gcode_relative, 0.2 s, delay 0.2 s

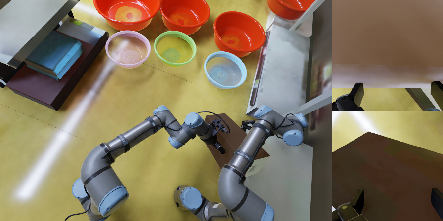R 356 -553 363, -10 60 -79, -79 -53 -30, 88. L 274 -416 366, -19 -68 -70, -73 -38 56, 88. Camera 9 -20 1369, 41 -7 -91, 9 -99 12

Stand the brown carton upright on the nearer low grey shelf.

T1 G91 G1 X-9.1 Y-6.1 Z3.5 A-0.8 B0.6 C0.3 S87.6
T2 G91 G1 X-9.0 Y-6.4 Z2.4 A-0.6 B0.7 C0.2 S87.6
